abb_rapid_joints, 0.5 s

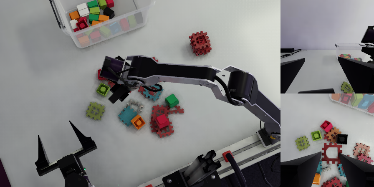R joints 51 128 101 -51 7 28, 316 62 72, 22 8 -97, 38 -93 1, 46. L joints 4 1 1 -4 1 1, 239 304 196, 100 5 -7, 5 -100 -2, 88. Camera -57 186 1381, 24 -11 -96, -41 -91 0
T_ROB_R: MoveAbsJ [50.7,127.8,100.8,-50.8,6.9,27.6], vmax, fine, tool0;
T_ROB_R: g_MoveTo 45.8;
T_ROB_L: MoveAbsJ [4.1,1.0,0.9,-3.6,0.7,0.9], vmax, fine, tool0;
T_ROB_L: g_MoveTo 87.8;

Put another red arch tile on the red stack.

T_ROB_R: MoveAbsJ [45.3,118.9,88.5,-46.7,7.8,30.3], vmax, fine, tool0;
T_ROB_R: g_MoveTo 33.5;
